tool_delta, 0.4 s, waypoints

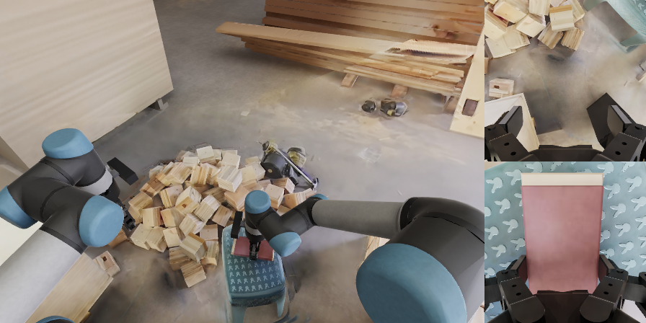R 30 889 432, 0 100 -1, 17 1 99, 68. L -352 607 386, 2 100 3, 78 0 -63, 85. Camera 1226, -2 71 71, 100 2 0

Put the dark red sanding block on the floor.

R426605497499501548460 L500500500
